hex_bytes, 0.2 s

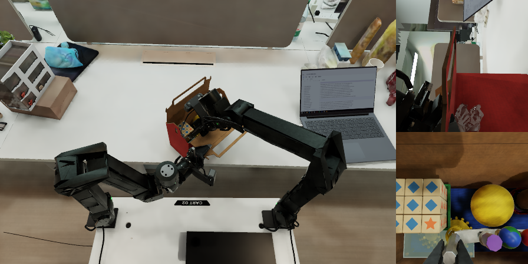R 17 716 471, -38 83 41, 72 -1 70, 12. L 46 703 376, 70 -1 72, 2 100 0, 2. Camera 869, 1 85 53, 100 -2 0

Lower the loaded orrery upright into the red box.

7EB803820800800800FFF800800800800800800FFF
